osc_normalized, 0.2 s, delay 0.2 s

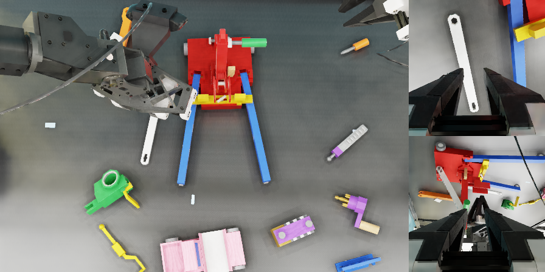R 185 -190 220, -13 52 -84, -97 -24 0, 19. L 108 86 49, 7 -14 -99, -28 -95 12, 21. Camera -149 -10 780, 27 2 -96, 3 -100 -1

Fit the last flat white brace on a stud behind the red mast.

[0.000, 0.000, 0.000, 0.000, 0.000, 0.000, 0.34, -0.030, 0.019, 0.007, 0.041, 0.033, 0.057, 0.31]
